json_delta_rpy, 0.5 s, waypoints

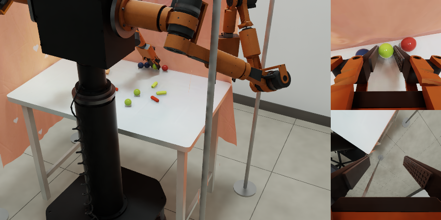R 282 -413 270, -1 0 -100, 65 -76 -1, 72. L 692 123 23, 54 -6 -84, -12 -99 0, 34. Camera -1054 -867 1056, 74 39 -55, 47 -88 0

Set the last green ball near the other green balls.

{"right": {"position": {"x": -0.1, "y": 0.0, "z": -0.1}, "rotation": {"roll": 0.0, "pitch": 0.1, "yaw": 0.0}}, "left": {"position": {"x": -6.0, "y": 0.0, "z": 17.2}, "grip": 0.39}}
